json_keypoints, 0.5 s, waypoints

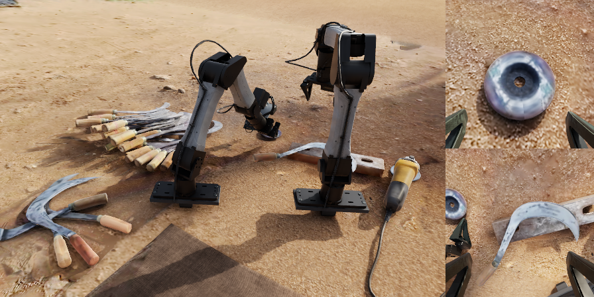R 342 -230 232, 14 -9 -99, -53 -85 0, 98. L 443 -45 40, 60 -36 -72, -51 -86 0, 98. Camera -742 54 701, 84 6 -54, 7 -100 0
{"right": {"points": [325.5, -219.4, 350.8, 373.4, -180.2, 232.2, 311.0, -280.6, 232.7]}, "left": {"points": [371.0, -2.7, 126.6, 412.4, -96.2, 40.3, 472.7, 5.5, 40.1]}}

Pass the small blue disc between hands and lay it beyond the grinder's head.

{"right": {"points": [325.4, -219.4, 350.7, 373.3, -180.2, 232.1, 310.9, -280.6, 232.6]}, "left": {"points": [388.8, -16.3, 104.5, 430.3, -109.5, 18.0, 490.3, -7.7, 17.7]}}
